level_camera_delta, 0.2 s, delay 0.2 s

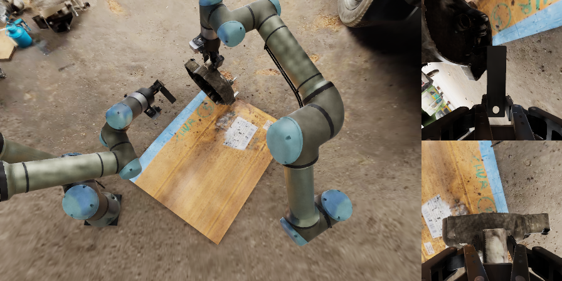R 10 789 707, 0 100 1, -63 -1 77, 49. L -212 829 620, 25 54 80, -69 68 -24, 31. Camera 1117, 1 91 41, 100 -1 0

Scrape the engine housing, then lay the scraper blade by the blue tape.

R501502499499500500462 L497483517506493486470
